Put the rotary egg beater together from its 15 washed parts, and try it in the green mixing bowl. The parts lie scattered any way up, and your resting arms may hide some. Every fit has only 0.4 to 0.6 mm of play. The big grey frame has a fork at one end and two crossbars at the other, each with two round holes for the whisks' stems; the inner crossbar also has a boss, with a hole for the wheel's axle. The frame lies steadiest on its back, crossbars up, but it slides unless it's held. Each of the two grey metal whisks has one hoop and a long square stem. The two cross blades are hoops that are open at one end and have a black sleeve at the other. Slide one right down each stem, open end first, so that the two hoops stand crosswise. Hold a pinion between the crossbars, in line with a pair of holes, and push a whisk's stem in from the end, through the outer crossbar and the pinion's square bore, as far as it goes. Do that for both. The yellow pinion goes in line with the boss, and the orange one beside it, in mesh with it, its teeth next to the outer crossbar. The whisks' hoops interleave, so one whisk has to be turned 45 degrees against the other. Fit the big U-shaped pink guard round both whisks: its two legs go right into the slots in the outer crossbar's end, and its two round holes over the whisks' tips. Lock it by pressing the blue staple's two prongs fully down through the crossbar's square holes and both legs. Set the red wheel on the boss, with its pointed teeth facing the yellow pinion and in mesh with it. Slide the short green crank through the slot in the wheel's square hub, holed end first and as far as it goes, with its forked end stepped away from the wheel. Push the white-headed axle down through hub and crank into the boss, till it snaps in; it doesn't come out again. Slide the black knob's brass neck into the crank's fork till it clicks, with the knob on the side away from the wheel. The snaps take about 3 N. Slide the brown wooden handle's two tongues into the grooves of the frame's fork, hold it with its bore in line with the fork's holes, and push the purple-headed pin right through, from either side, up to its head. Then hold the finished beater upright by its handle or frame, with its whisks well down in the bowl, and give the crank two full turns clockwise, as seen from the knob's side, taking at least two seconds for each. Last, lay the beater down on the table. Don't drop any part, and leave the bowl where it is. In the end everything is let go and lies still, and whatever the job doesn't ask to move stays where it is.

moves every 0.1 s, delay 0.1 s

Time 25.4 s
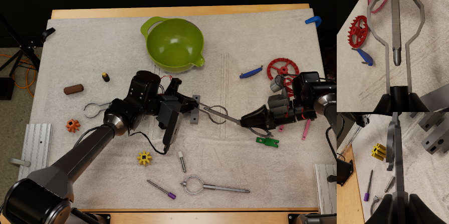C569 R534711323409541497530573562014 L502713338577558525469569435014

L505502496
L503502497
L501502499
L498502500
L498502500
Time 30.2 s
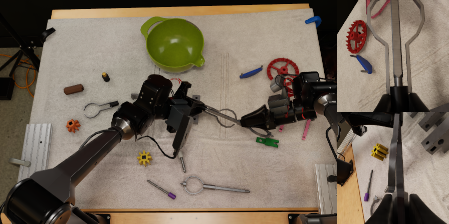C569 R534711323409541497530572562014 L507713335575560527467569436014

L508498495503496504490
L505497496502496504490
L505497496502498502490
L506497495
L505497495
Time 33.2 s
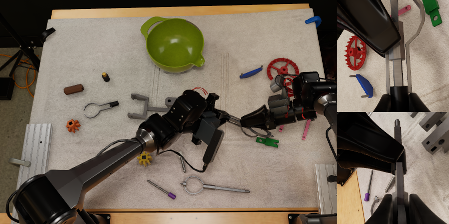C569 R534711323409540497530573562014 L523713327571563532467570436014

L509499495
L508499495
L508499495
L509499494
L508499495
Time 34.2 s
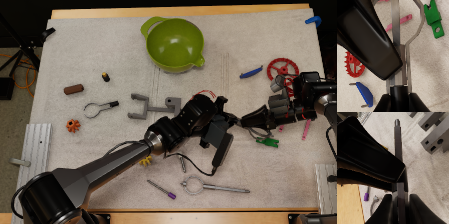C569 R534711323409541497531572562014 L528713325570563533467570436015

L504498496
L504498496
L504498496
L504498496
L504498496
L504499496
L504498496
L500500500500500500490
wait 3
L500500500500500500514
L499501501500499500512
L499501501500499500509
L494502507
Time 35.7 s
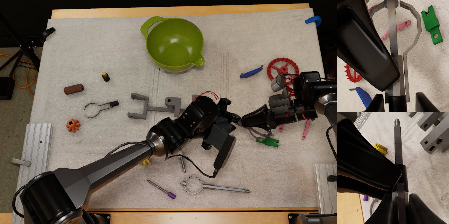C569 R534711323409541498531572562014 L529713323571563532466570437025

L489498505
L484493503
L474486499500497501500
L465481495498496501500
L462489498494493502500
L464499502489490502500
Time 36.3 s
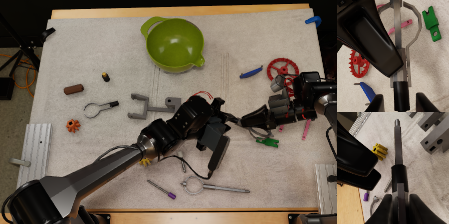C569 R534711323409541498531572562014 L524707322571562532468570436025

L466512507484486502500
L468518510481484501500
L468520511480482501500
L469521510480482501500
L469522509480482501500
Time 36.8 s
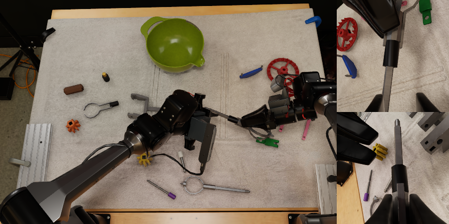C569 R534711323409541498531572562014 L514709324566569531480555419025

L470523508480482501500
L470524507479481502500
L470525506479481502500
L469524505479481502500
L470522504480481501500
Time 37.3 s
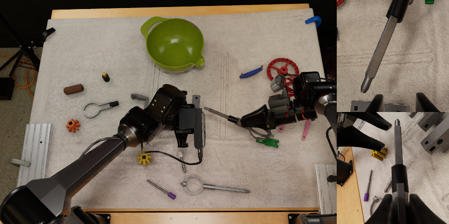C569 R534711323409541498531572562014 L505715326559576527501532405025

L470521503480480501500
L470521502480480501500
L470522501479480501500
L470521499479481501500
L470521498480481501500
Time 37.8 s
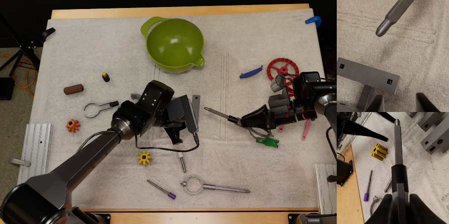C569 R534711323409541498531572562014 L497720328554582521525508404025

L471519497480481501500
L478516497486486502500
L479514497487487502500
L480514497487487502500
L480514497487487502500
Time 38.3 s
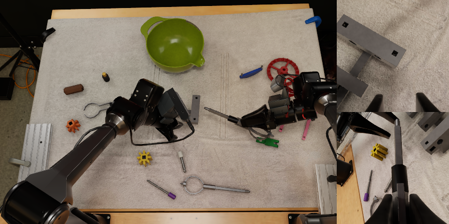C569 R534711323409541498531572562014 L491723328550585515544490411025

L483512497490490502500
L484510497491492501500
L485510497491492501500
L484511497491491501500
L483511496490490502500
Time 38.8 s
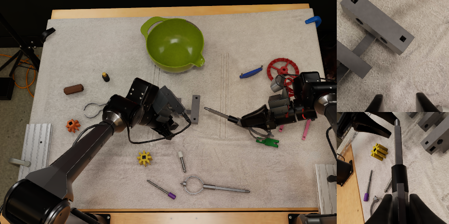C569 R534711323409541498531572562014 L487725327549586512554481418025

L484510496491491502500
L487509496493493502500
L489508497495496502500
L491507497497497501500
L491507497497498502500
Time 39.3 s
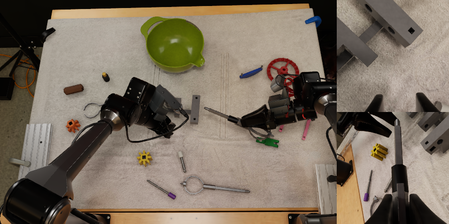C569 R534711323409541498531572562014 L485726327548587510560476423025

L492507497497498502500
L492506498498498502500
L493506498
L495505498
L497503499
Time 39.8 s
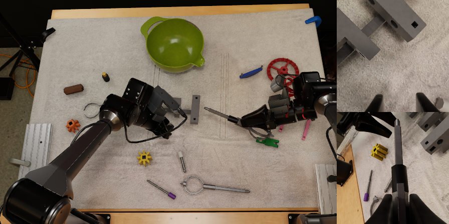C569 R534711323409541498531572562014 L484727326547588509561475425025

L498501500
hold
hold
L493503499495494500500
L488505498489488499500
L484507496485484499500
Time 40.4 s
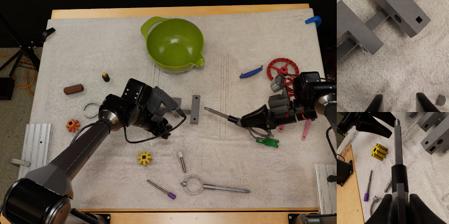C569 R534711323409541498531572562014 L482728326546588508564474428025

L484507494483482498500
L485506493483482498500
L486505493483482498500
L486505493483482498500
L487504492484482498500
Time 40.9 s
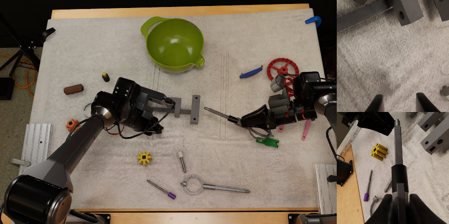C569 R534711323409541498531572562014 L475731325544590500580461454025

L487503492484482498500
L488503492484481498500
L488503491483481498500
L488503491483481498500
L489502491483482497500
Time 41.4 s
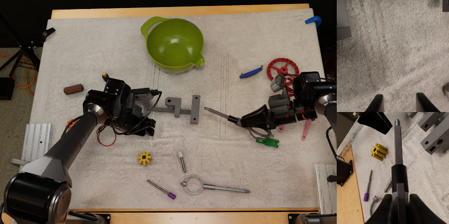C569 R534711323409541498531572562014 L469732323545589493588455486025

L489502490483482497500
L490501490483482498500
L490500490483481498500
L491500490483481498500
L491500491483481498500
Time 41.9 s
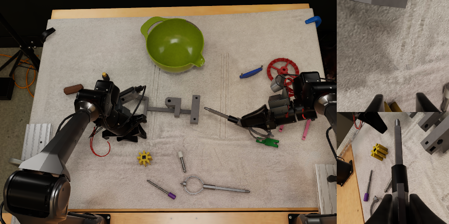C569 R534711323409541498531572562014 L463733320548587486587455521025

L492500490483482498500
L492499490483482498500
L492498490483482498500
L492498490483481498500
L493498491483481498500
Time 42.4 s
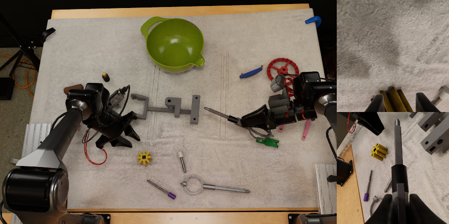C569 R534711323409541498531572562014 L459733317552583480578464552025

L493498491483481498500
L494497491482482498500
L494497490482482498500
L495496491483482498500
L495496492484483498500
